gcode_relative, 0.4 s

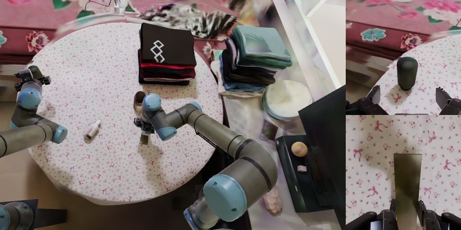R 386 -123 63, 0 -1 -100, 19 98 -1, 35. L 648 436 102, 72 26 -64, 34 -94 0, 87. Camera -8 2 1128, 39 -24 -89, -10 -97 21

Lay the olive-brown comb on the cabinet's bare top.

T1 G91 G1 X67.7 Y-138.0 Z-5.0 A-0.1 B0.2 C-2.0 S0.0
T2 G91 G1 X0.0 Y0.0 Z0.0 A0.0 B0.0 C0.0 S87.6
